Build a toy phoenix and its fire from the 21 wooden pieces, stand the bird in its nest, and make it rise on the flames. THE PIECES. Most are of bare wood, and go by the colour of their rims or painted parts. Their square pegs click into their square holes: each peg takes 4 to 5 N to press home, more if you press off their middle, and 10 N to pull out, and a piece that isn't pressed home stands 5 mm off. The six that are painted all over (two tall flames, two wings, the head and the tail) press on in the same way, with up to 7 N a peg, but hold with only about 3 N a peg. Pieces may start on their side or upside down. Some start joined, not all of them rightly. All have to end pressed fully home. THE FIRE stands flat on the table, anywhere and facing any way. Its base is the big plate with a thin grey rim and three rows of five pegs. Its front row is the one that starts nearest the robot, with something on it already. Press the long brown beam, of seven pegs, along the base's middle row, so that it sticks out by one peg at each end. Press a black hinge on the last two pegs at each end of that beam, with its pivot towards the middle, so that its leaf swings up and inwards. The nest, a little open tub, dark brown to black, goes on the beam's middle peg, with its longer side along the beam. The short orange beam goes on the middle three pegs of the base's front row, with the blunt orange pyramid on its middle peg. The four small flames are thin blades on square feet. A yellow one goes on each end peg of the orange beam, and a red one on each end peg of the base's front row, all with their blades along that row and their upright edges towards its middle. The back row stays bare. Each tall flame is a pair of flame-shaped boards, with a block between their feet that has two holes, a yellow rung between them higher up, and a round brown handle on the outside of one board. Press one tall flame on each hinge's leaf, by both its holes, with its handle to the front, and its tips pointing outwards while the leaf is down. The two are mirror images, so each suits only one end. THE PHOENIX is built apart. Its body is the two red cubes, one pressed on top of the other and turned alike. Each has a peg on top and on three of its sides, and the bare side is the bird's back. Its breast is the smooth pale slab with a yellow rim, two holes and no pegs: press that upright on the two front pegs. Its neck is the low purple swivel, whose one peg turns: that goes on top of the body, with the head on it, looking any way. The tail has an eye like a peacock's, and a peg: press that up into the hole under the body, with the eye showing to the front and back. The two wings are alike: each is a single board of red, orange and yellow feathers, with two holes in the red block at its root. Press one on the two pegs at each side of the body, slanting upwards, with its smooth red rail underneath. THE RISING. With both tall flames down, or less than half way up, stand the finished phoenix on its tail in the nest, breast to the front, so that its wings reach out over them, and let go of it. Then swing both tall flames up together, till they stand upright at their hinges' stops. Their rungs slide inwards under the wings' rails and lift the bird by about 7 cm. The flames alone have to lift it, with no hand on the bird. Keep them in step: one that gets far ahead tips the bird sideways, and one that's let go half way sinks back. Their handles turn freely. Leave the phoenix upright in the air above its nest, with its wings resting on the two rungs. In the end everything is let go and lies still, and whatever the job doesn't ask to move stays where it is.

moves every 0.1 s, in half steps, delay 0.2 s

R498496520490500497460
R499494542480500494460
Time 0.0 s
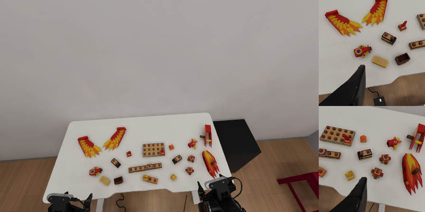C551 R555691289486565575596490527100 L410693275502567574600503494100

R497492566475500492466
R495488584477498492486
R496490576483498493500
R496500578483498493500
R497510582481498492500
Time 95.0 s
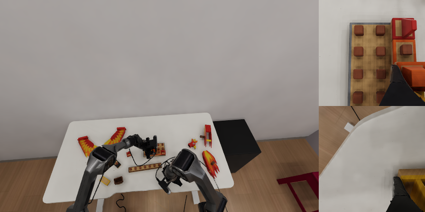C551 R520770311518597519430499571031 L489759351550586505509500400031

L500506496
L500504496
L500506496
L500506496
L500504496
L500490494
L499478492
L499480492
L500484494
L502488498
L502490498
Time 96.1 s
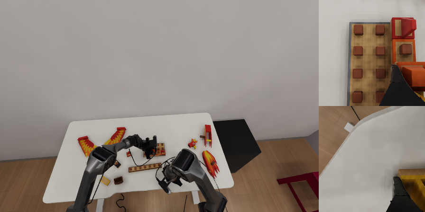C551 R520770311518597519430499571031 L489759351550587505509500400031

L502494498
L502496498
L502502498
L502506496
L502506496
L502504496
L504492500
L502492498
L502492498
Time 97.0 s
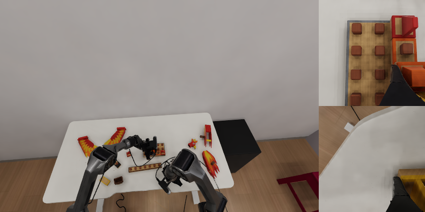C551 R520770311518597519430499571031 L489760350550587504509500400031

L502492498
L502492498
L502494498
L502494498
L502496500
L502496500
L502496500
L502496500
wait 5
L494518494500502502490
L487540485496502506490
L480554474493504509490
L473566464489504513490
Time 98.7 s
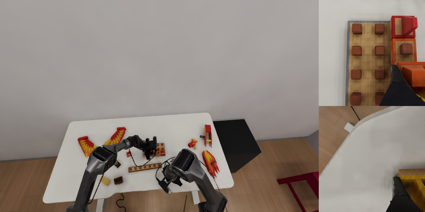C551 R520770311518597519430499571031 L489760350550587505508501400031

L463576455485506515490
L458584446483508517490
L460580451485508517490
L462578453485506515490
L462578453485506515490
L462578451485508515490
L478546472489504507490
L495514492494500502490
L498508498496498500490
L500502500496498498490
L500504498
L498506498
L498506498
L498506498
L498506498
L498506498
L498506498
L498506498
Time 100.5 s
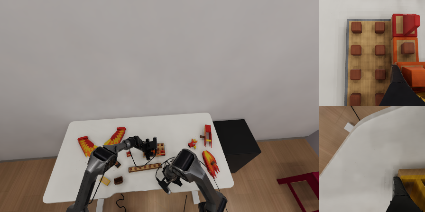C551 R520770311518597519430499571031 L489762350549587505509501400031

L500504498
L500504498
L500504500
L500504500
L500504500
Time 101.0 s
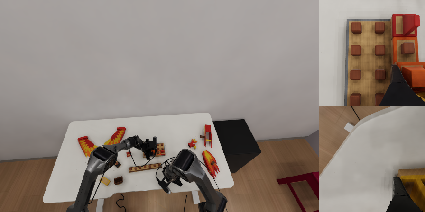C551 R520770311518597519430499571031 L489762350550587505509500400031

L500504500
hold
R500500502 L500502498500500500518
R502500504 L500500496498500498518
R502500504 L500498496498500498514
R502500504 L502486500
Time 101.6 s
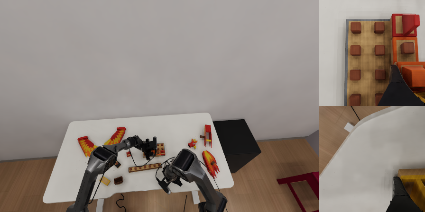C551 R520770311518597519430499571031 L488763349549587503508499400047

L492462503
L480444502
L463422507502494496500
L453410510504492496500
L457418513506492496500
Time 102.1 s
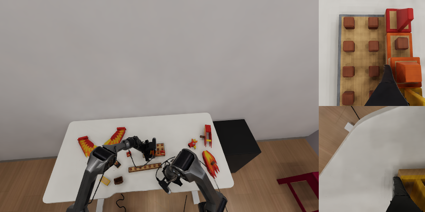C551 R521770311518597519430500571031 L486760347550587501508497400047

R500478500 L437414515506484498500
R500454500 L417408515504476500500
R488432525508508505490 L399400510502470502500
R480424551516516505490 L389400509504466502500
R477436566518524503490 L400414502504468502500
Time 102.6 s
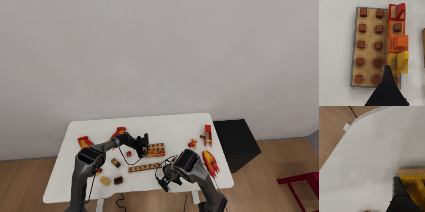C551 R519764313516597519430497572031 L472745349549587508519498402047

R470446578518526501490 L412426497504470502500
R468454578516528499490 L422434494502474502500
R478468554510520499490 L446450496502482500500
R480472551508522499490 L444452492502480500500
R480474555506526496490 L435452487504478502500
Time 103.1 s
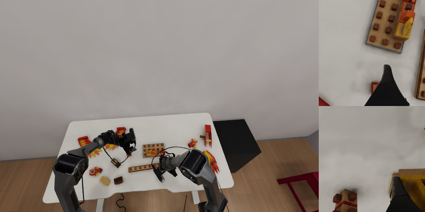C551 R513753327518594528444487582031 L455732349545588517538499407047

R475470564506530496490 L425446480504474502500
R483478543502522498490 L445456490504480502500
R483480537498522498490 L445458486504480502500
R481480539496526500490 L438456477502476502500
R474474548496530500490 L428452468502472502500
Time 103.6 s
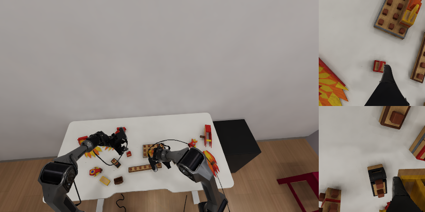C551 R508749337523593528457484589031 L443726346541588522550499413047

R481482533496522500490 L445460480504480502500
R480484528494520500490 L446464476504478502500
R476484528490522501490 L440464469504476504500
R469482534488526503490 L431460460504470504500
R480486522490520503490 L448468472504478502500
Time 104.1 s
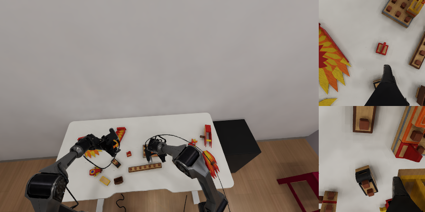C551 R503745345526594521473486595031 L431720340535589528562499422047

R481500515486518501490 L454472472504478502500
R481510511484516501490 L458474471504480502500
R479514510484514501490 L458474469504480502500
R481512509486512501490 L462478473504482502500
R488506505490508501490 L471480482504486502500
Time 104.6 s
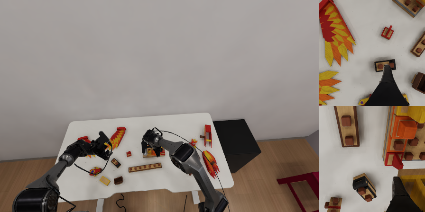C551 R497745349525596508487495599031 L422716334529590532573501432047

R494510504494506500490 L477484484504488502500
R498514500 L481484486504488502500
R498518500 L481484486504490502500
R500518500 L483484487504490500500
R498516504 L483486487504492500500
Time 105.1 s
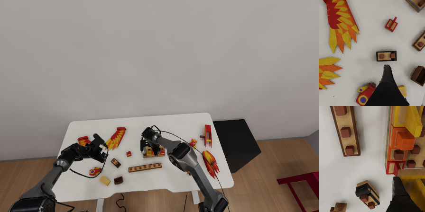C551 R496748350525597503490500600031 L417715330526591534578501437047

R496518504 L483486489504492502500
R496516504 L487486491506492502500
R496510504 L490486495506494502500
R498504504 L492488497506494500500
R498502504 L494488502506496500500
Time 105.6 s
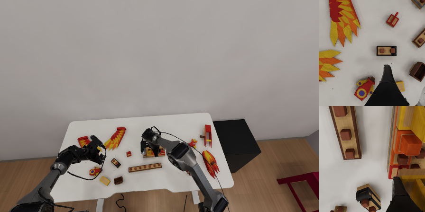C551 R496751349526597502490500599031 L416714327525591533580501440047

R498502504 L494488502506496500500
L496488502506496500500
L496488502506496500500
L496490502
L496494504
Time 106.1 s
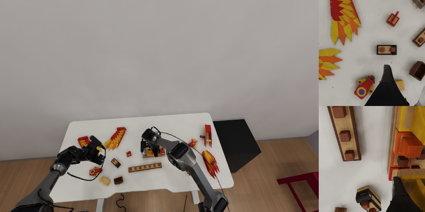C551 R496752349526597502491500600031 L415714327524591534580501440047

L498496504
hold
hold
hold
hold
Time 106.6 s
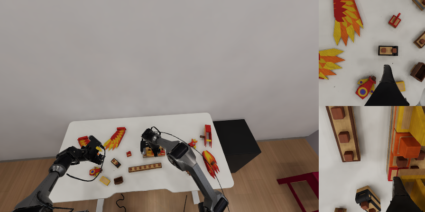C551 R496752350525597503491500600031 L415713327524590536581502441047

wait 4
R502512500
R502524500
R502530500
R504530498
R504528496
R506524496
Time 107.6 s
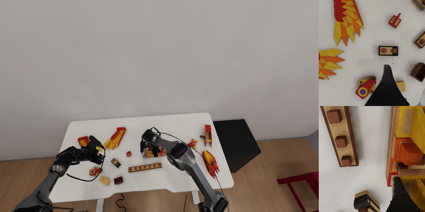C551 R495755350525597503491499600031 L415713327524590536581502441047

R506516496
R506510496
R506504494
R506502494
R506502494
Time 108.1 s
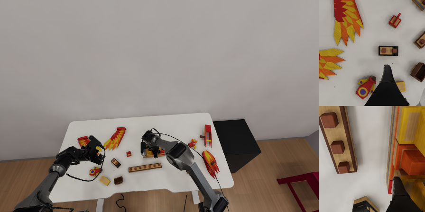C551 R495758350524597503491499600031 L415713327524590536581502441047

R506506494
R509508493
R509512493
R509518493
R507516493
R509516493
R509516493
R509514493
R509516493
R509516491
R509514493
R509514493
R509500493
R511488491
R511492491
R509496493
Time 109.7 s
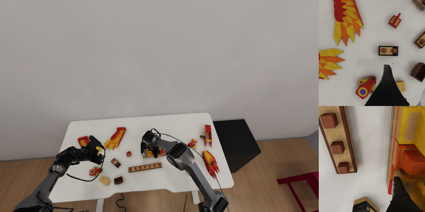C551 R495758350524597504491498600031 L415713327524590536581502441047

R504498496
R502500498
R504498496
R506498494
R504498496
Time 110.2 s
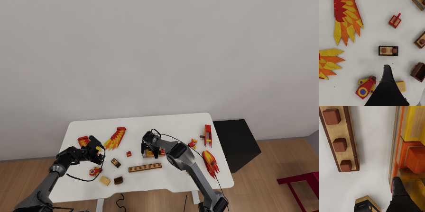C551 R496758349525597503491499600031 L415713327524590536581502441047

R502494500
R500492502
R498492502
R500496502
R500498500
R500504500
R500508500
R500508502
R500506500
R500506500
R502506500
R500506500
R500506500
R500506500
R500504500
R500504500
R500504500
R500504500
R496492506
R491478509
R493482509
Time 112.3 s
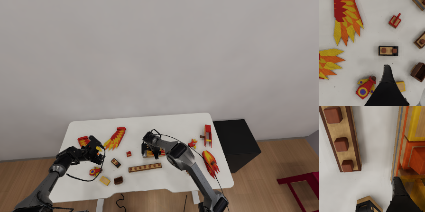C551 R496759349526597503491500600031 L415713327524590536581502441047

R494486506
R498488502
R498490502
R498492500
R500494498
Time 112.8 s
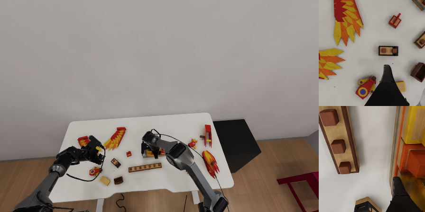C551 R496760350526597502492500600031 L415713327524590536581502441047

R500498498
R500500498
R500496498
R500496498
R500494498
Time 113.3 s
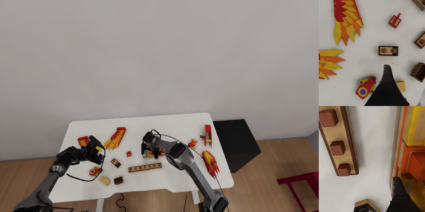C551 R496760350525597503491499600031 L415713327524590536581502441047

R500494498
R500494496
R500494498
R500496498
R500496498
R500496498
R500496498
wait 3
R502512494498500498490
R503528490496500498490
R505538484494500498490
R508546479490502497490
R512552473488502495490
R515556469488502495490
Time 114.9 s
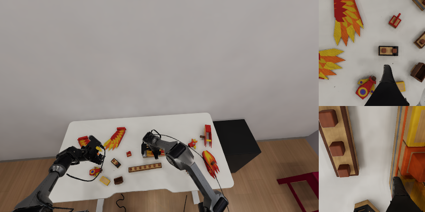C551 R496761350525597503491499600031 L415713327524590536581502441047

R513554469488502495490
R513552469488502495490
R512550471488502495490
R514550471488502495490
R509528483492500495490
R504506496498500496490
R502502498
R500500502500500498490
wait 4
R502500502500500500518 L502500498500502500479
R502498504500500502518 L504498498500502500479
R502498504500500502515 L506498496500502500489
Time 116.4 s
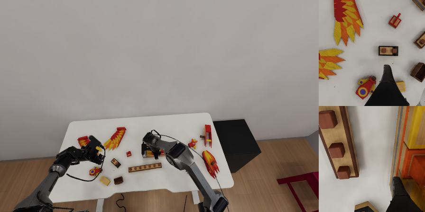C551 R496762350525597503491499600032 L415713327524590536581502441037

R502496504 L506498496
R496474504 L515510513496510504500
R490454501 L526520530489520509500
R488426503504500506500 L535536545485530515500
R483406509509500513500 L538546547483534517500
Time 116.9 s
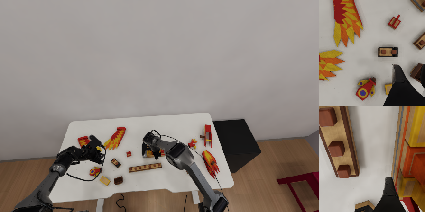C551 R497761349527596501492501600047 L417713330524591535579503439026

R483414509509500513500 L533544535485528515500
R504420506511502515500 L534544531485526515500
R522424504511504515500 L536548529485526517500
R530420506513506515500 L540552531485528517500
R539422515515508517500 L542558529484528519500
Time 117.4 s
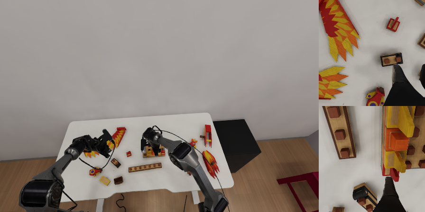C551 R498745350522597507492495600047 L424721339520595522565504425026

R547426516517510517500 L544562530486528519500
R553430514515512517500 L544564528486528519500
R557436511515514515500 L544570524486528519500
R559442511515514515500 L545572520486528519500
R561446509515514513500 L545576518486526521500
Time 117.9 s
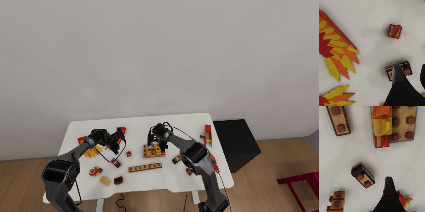C551 R509731352515598514501486599047 L433733348512598512550504414026

R540462507511510511500 L531554509491520515500
R544464504511510511500 L524552502491516513500
R554464500513514511500 L522556502491514513500
R568460499513516511500 L526566502489516513500
R574460498515518511500 L518564497491512511500
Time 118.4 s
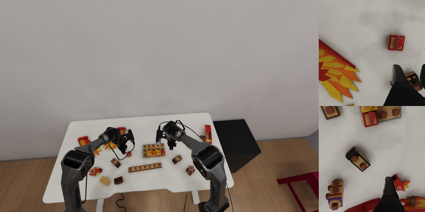C551 R521723352512598519511480597047 L440745351505600506539503408026

R575464494515520509500 L508554495491508507500
R575468492513520509500 L500548494496506506500
R575472488513520509500 L500532496498504504500
R578474484513520507500 L500518498
R578476482513520507500 L500510496
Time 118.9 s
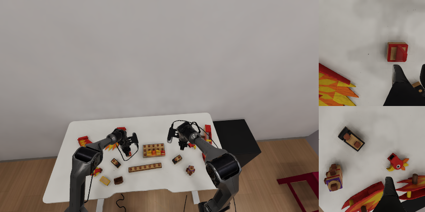C551 R538717350512597523526474593047 L442755350501600500535500406026

R576480478514522505500 L500506496
R574482474514522505500 L500506496
R572486474514522505500 L500508496
R547488484512516505500 L500506496
R539490485512514505500 L500504496
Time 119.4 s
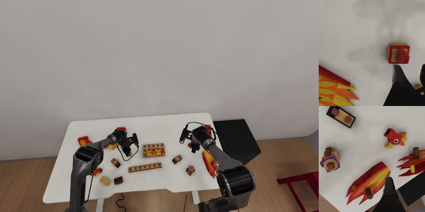C551 R555714344515595526541470586047 L442755351500600500534500406026

R535492485510514503500
R537494483510514503500
R531494486510512503500
R523492492510508503500
R518492495510508503500
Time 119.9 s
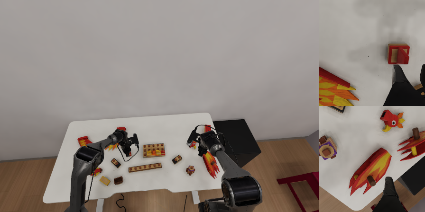C551 R564714339517595527549468581047 L442756350500600500533500406026

R516494497508506503500
R514494497508506503500
R512494497508504503500
R510494497508506503500
R510496497508506503500
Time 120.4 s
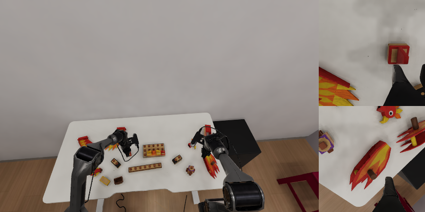C551 R568713337518594528553467578047 L442756350500600500533500406026

R506496498508504503500
R502494502508502503500
R498494506508500503500
R497494508506500502500
R498494506506500502500
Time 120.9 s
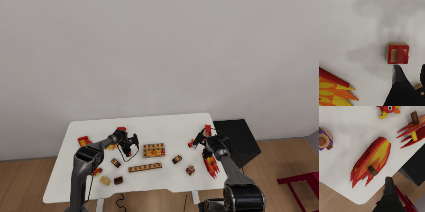C551 R570714336519594528555466577047 L442756350500600500533500406026

R498494506506500502500
R498494506506500502500
R498496504
hold
hold
hold
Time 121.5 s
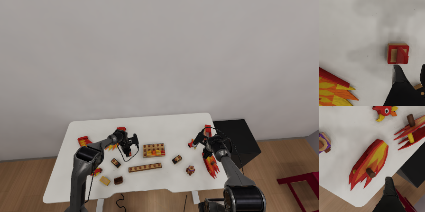C551 R569713337518594530556465575047 L442756350500600500533500406026

L500516500
L500530502
L500534502
L500532500
L500526500
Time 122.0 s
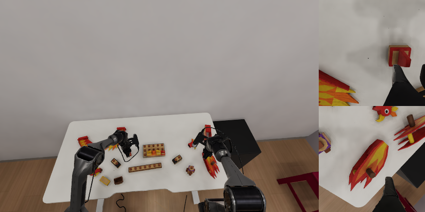C551 R569713337518594530555465575047 L442759350500600500533500406026

L500522502
L498520500
L498514500
L498514502
L498516502
